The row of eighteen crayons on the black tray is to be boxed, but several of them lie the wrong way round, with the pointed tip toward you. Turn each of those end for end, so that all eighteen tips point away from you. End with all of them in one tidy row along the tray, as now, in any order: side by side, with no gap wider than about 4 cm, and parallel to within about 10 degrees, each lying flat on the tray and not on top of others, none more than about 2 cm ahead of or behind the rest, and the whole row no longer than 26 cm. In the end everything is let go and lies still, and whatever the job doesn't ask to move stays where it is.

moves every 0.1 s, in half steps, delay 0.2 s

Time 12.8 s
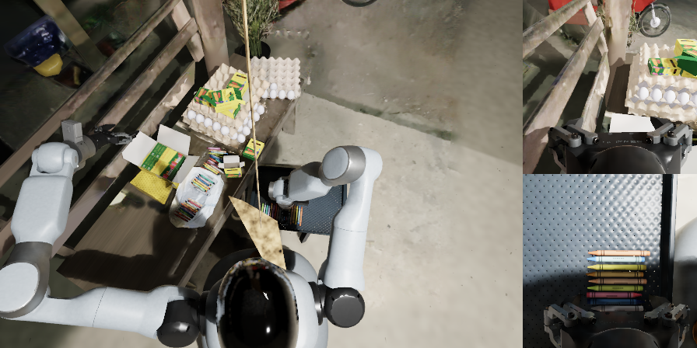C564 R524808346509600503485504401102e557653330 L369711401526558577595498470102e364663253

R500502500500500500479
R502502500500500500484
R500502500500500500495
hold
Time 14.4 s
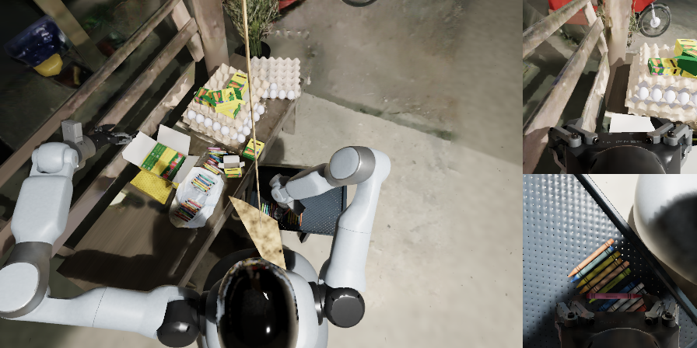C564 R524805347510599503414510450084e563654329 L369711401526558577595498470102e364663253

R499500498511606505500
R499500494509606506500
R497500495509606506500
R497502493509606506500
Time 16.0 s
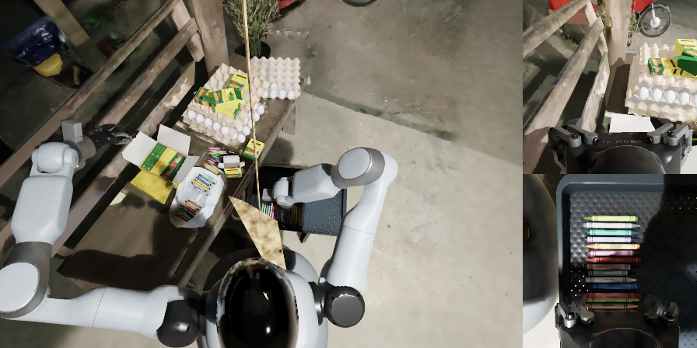C564 R525805346509599504514494599084e567657329 L369711401526558577595498470102e364663253

R501502502
R501506502
R501514502e456486504
R501522502e439484506
R509514504
R507506504
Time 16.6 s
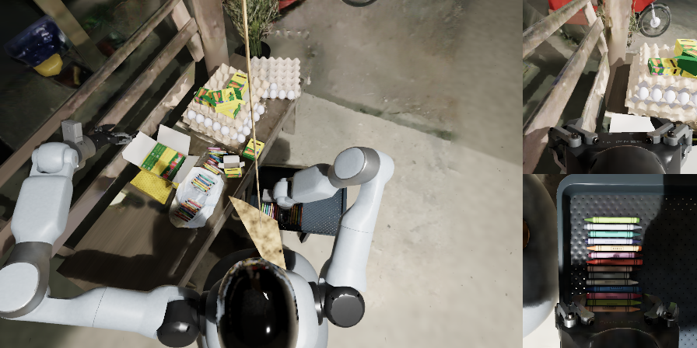C564 R524808345508600504514494599084e564656329 L369711401526558577595498470102e364663253

R501502502500500500518e478492499
R500502502500500500518e478492499
R503500503500500498514
R501500502500502500505
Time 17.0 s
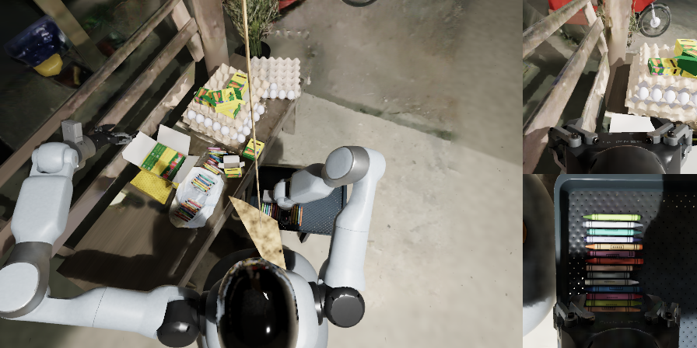C564 R525809346509600504514494599098e559654330 L369711401526558577595498470102e364663253

hold
hold
hold
R498492500
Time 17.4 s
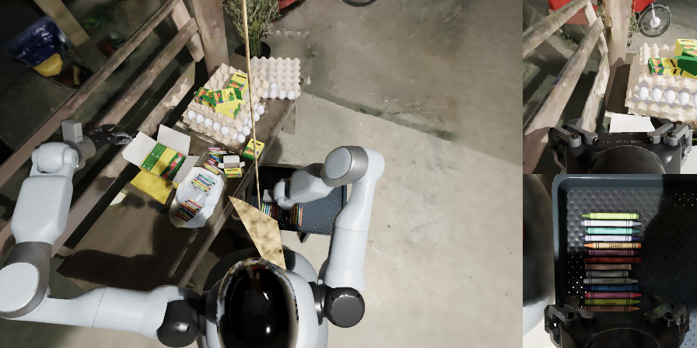C564 R525808346509600504515494599102e559654329 L369711401526558577595498470102e364663253

R498484500
R494486499e477480493
R489494495e472486496
R491498496
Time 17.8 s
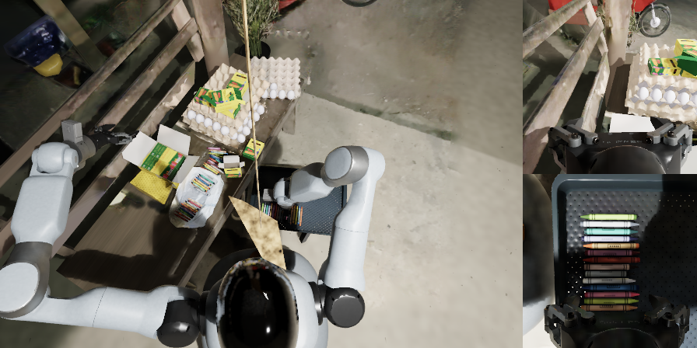C564 R524807346508600504515494599102e557653329 L369711401526558577595498470102e364663253

R491498496
R488498497
R490498498
R494498499
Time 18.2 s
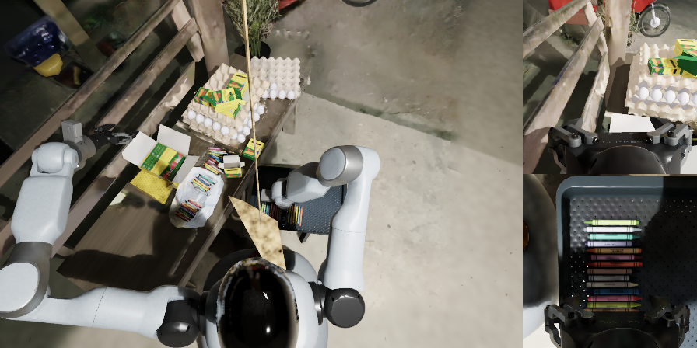C564 R522806345509600504515495599102e554651329 L369711401526558577595498470102e364663253

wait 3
R500504500
R502506500
R502512500
R501518502
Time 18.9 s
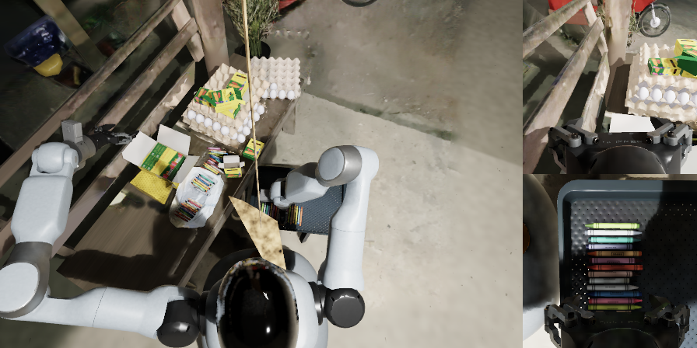C564 R522807345509600504515494599102e554652329 L369711401526558577595498470102e364663253

R502514500
R502508499
R502504500500498500483
R502504500498498500483
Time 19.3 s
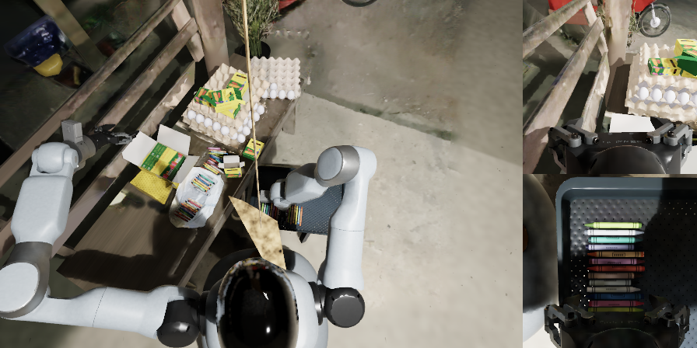C564 R522809345509600504515494599102e553653330 L369711401526558577595498470102e364663253

R502502499498500500487
hold
hold
hold
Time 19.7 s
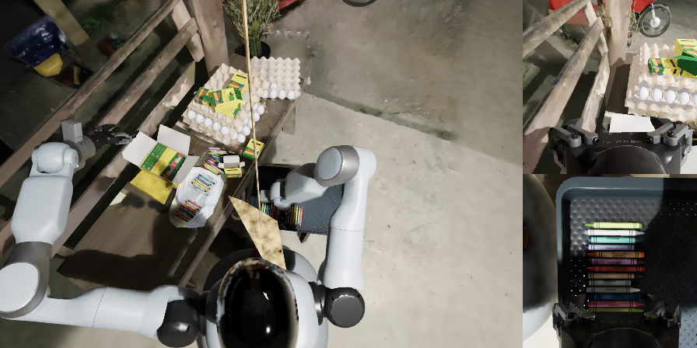C564 R522809345509600504514495599089e553653330 L369711401526558577595498470102e364663253

R500490500500500500506
R500478500
R498476500498482500500
R496482499496466499500
R499490498495432497500
R500494500491402496500
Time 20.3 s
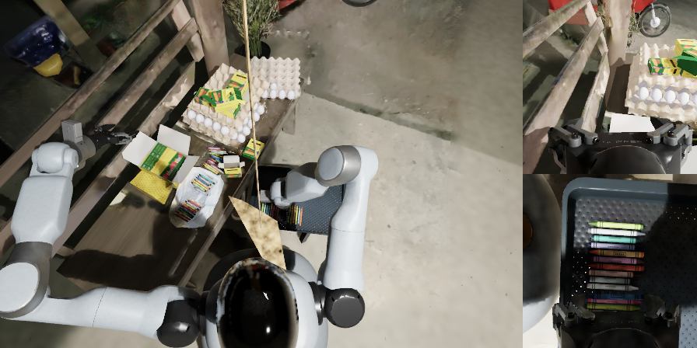C564 R522806346509600504502496600089e552650328 L369711401526558577595498470102e364663253

R505496497489392493500e481490494
R505496503491394494500e495494497
R498498500490394498500
R500498500489394495500
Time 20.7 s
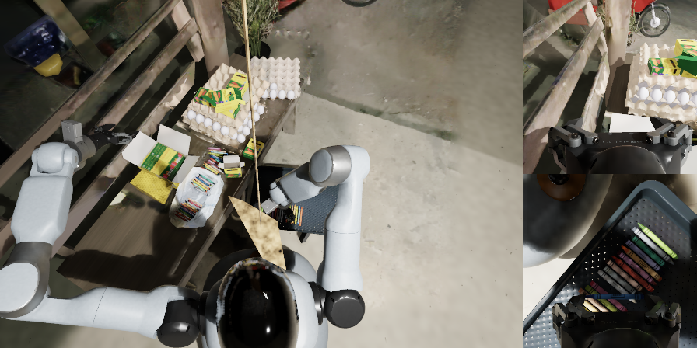C564 R522806346509600504431503573089e546648327 L369711401526558577595498470102e364663253

R506496501491394494500e495496497
R503496507493392496500e514502501
R498498500488394497500
R495498497489396495500
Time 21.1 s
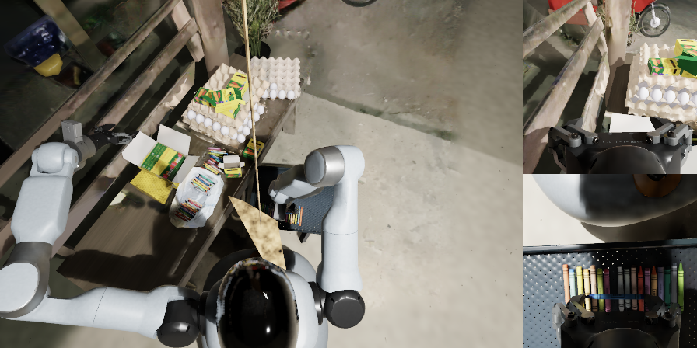C564 R522805347509600504400509500089e544647326 L369711401526558577595498470102e364663253

R499498504491394496500e523508505
R499496504491392496500e545514509
R491498502490394500500
R490500498488392499500
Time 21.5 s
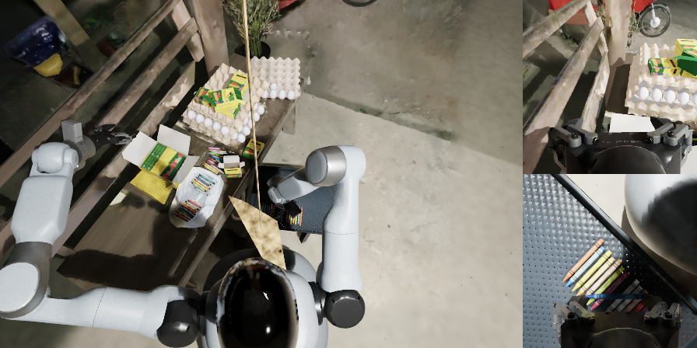C564 R522805347510599504431510428089e546648327 L369711401526558577595498470102e364663253

R496500499492420498500e523512505
R500500500497450497500e527514506
R492500498498478501500
R493500496
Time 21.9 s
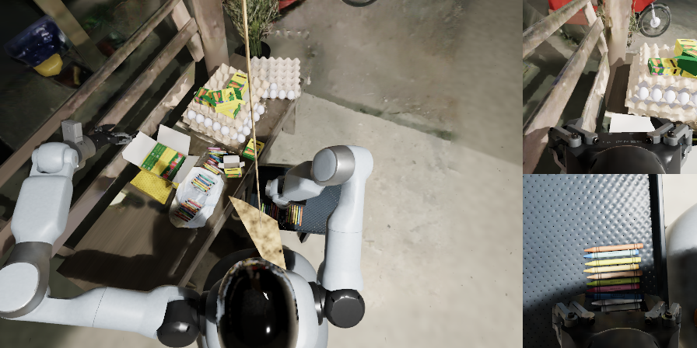C564 R521806347510599504484505401088e550649328 L369711401526558577595498470102e364663253

R496498499
R496498499
R496498499
R496498501
hold
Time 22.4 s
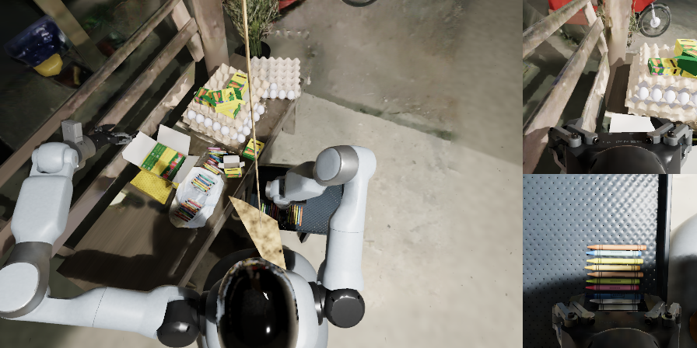C564 R521806346509600503486504401088e552650328 L369711401526558577595498470102e364663253

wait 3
R501504502
R503506503
R505516503
R506524501e517530514
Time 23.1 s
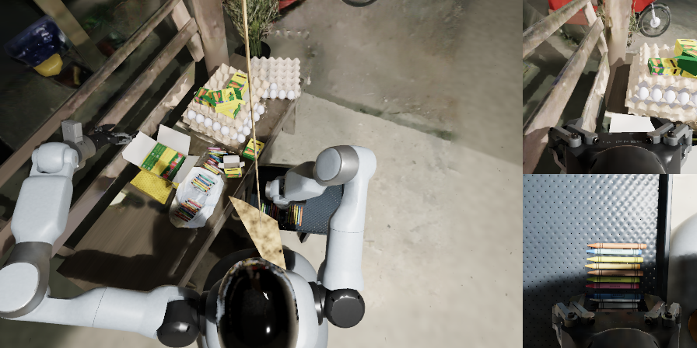C564 R520806346509600503486505401088e552651329 L369711401526558577595498470102e364663253

R506520501e522528513
R500512498
R500504500500500500514
R500502500500500498514
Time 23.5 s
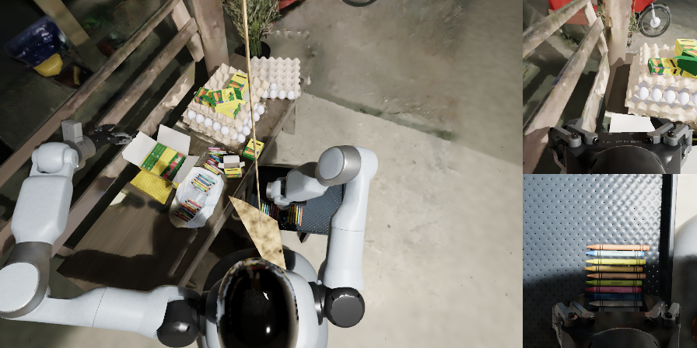C564 R521809346509600503486504401088e554654330 L369711401526558577595498470102e364663253

R502502500500500498511
hold
hold
hold
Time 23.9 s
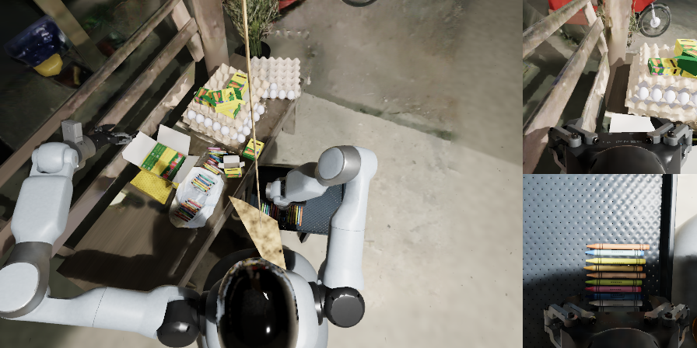C564 R521809346509600503486505401102e554654330 L369711401526558577595498470102e364663253

hold
R500492500
R498484500
R479484501
R465492502
R462496505
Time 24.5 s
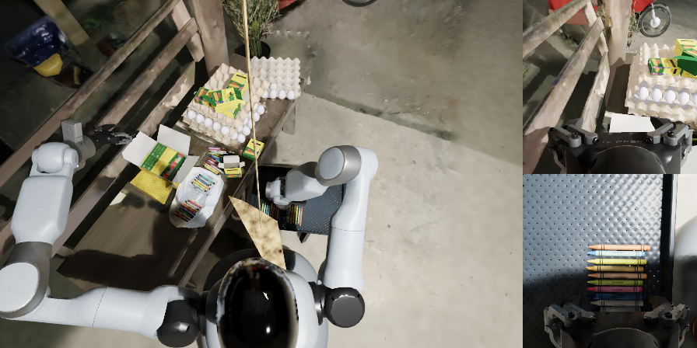C564 R520807346510599504486505401102e553653330 L369711401526558577595498470102e364663253

R477498503
R482500500
R482502500e501510504
R480502499e501510506
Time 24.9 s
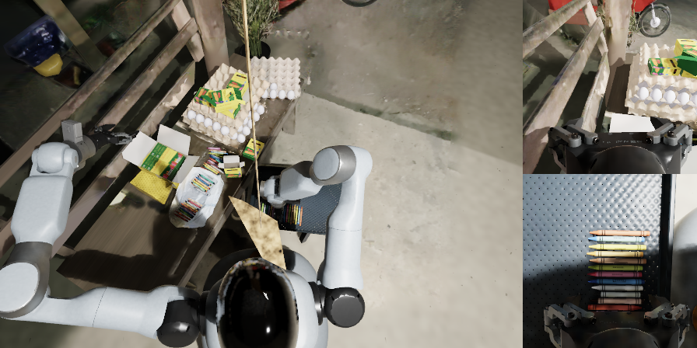C564 R515807348510599504486505401102e551654330 L369711401526558577595498470102e364663253

R483502502
R487500501
R487500501
R485500501
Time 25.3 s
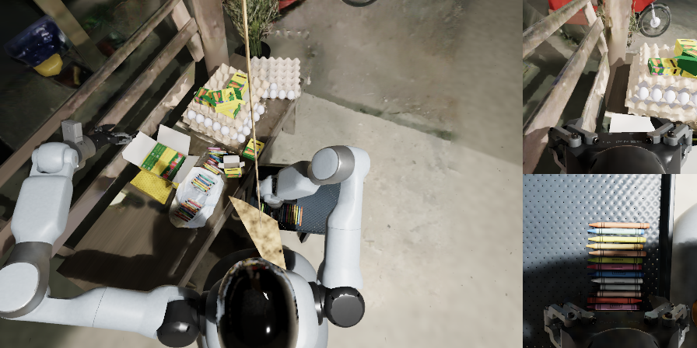C564 R512807348510599504486505401102e550655331 L369711401526558577595498470102e364663253

R485500501
R490500500
R496500499
hold
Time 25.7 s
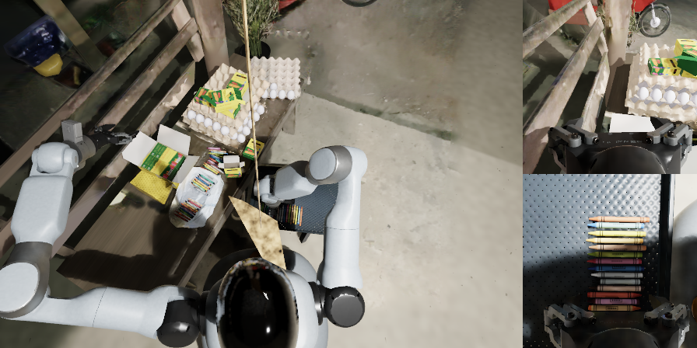C564 R510807348510599504486505401102e549656331 L369711401526558577595498470102e364663253

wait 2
R500504498
R500508498
R500512498
R502516500
R502512500
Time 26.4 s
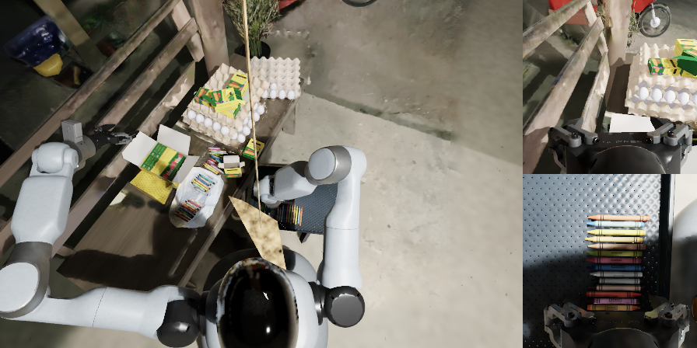C564 R510808348510599503486505401102e549657332 L369711401526558577595498470102e364663253

R502508500
R501502502500502500481
R501502502500502500481
R501500502500500500485
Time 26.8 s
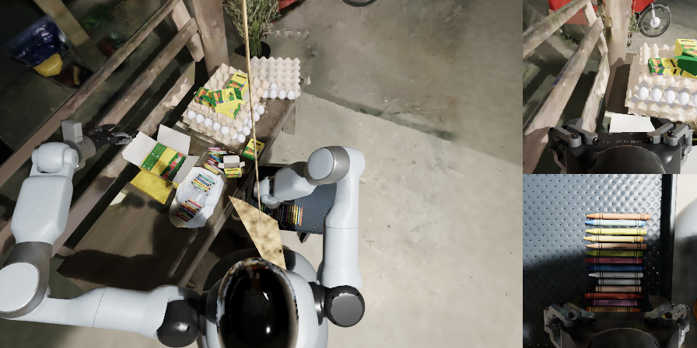C564 R510810348510599503486505401098e548658332 L369711401526558577595498470102e364663253

R502500500500500500495
hold
hold
R502500500500500500506
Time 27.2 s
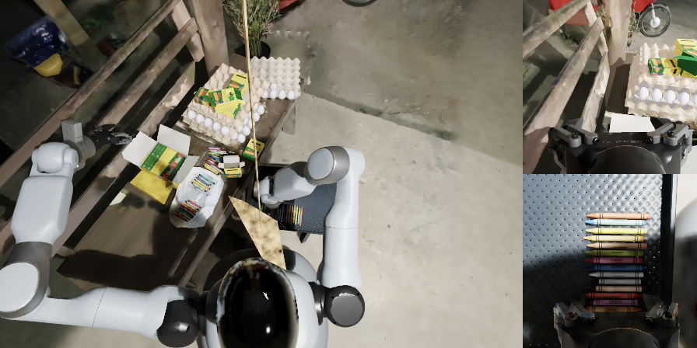C564 R510810348510599503486505401086e549657332 L369711401526558577595498470102e364663253

R500488500
R500476500
R498476500502518500500
R494484499503534503500
R494492499507568504500
R497496497509598504500
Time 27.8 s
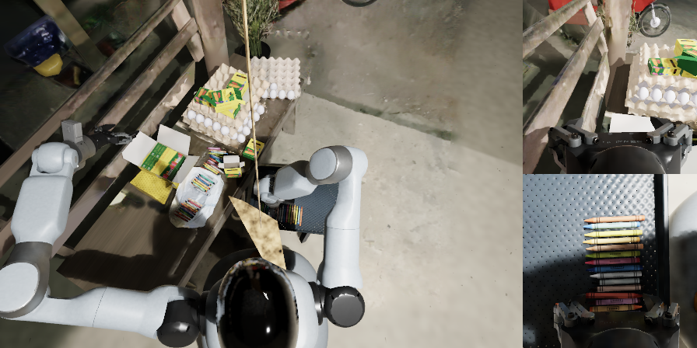C564 R511807348510599503473506404086e550656331 L369711401526558577595498470102e364663253

R497498495509608504500
R499498496509612504500
R500498498511612505500e544524506
R502498500512608503500e557536509
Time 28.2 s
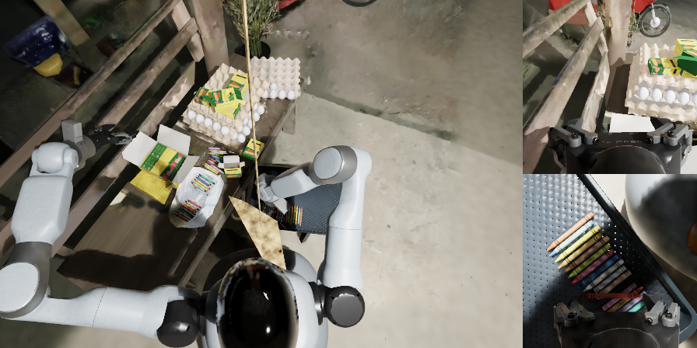C564 R510806348509600503414509450086e554658332 L369711401526558577595498470102e364663253

R494502490509606506500
R490500491509606506500
R493500494509606506500
R493500494509606506500
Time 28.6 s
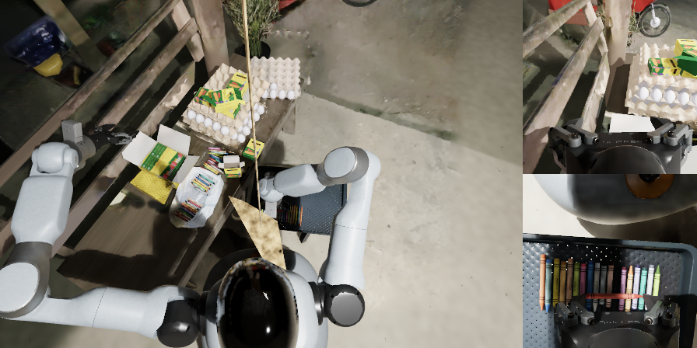C564 R512806349510599504405509529086e562663333 L369711401526558577595498470102e364663253

R493500494511606507500
R491500496511606507500
R489502493510606509500e436442493
R503496507514612503500
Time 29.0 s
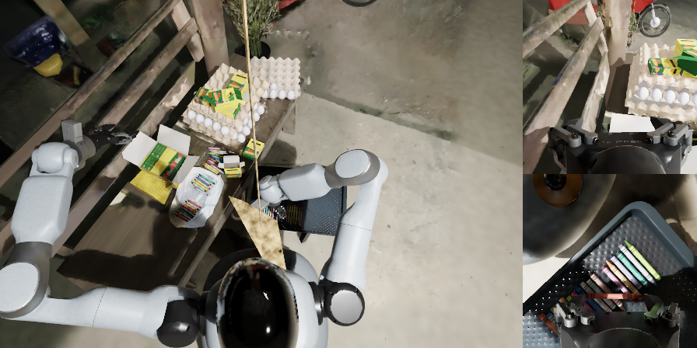C564 R511807347509600502453502588086e566667334 L369711401526558577595498470102e364663253

R513494515513598497500e415428486
R519494517514584495500e435448489
R516494518512550494500e459468490
R511496513507516497500
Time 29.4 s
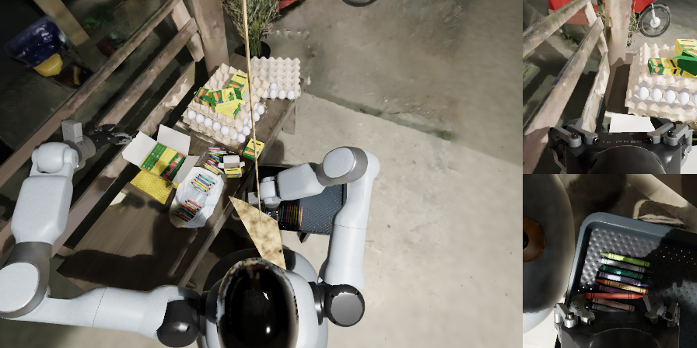C564 R510807345508600502507497600086e558661333 L369711401526558577595498470102e364663253

R503498505
hold
R500496502
R498498501
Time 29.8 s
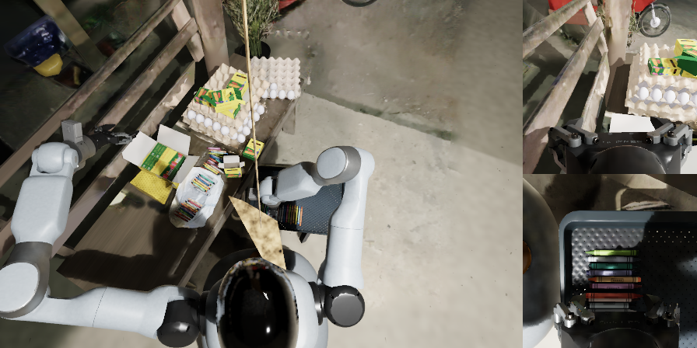C564 R512807347509599504514495599086e554658332 L369711401526558577595498470102e364663253

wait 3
R500502502
R500506502
R501514502e463492500
R501522502e457494500
R507514504
R505508503
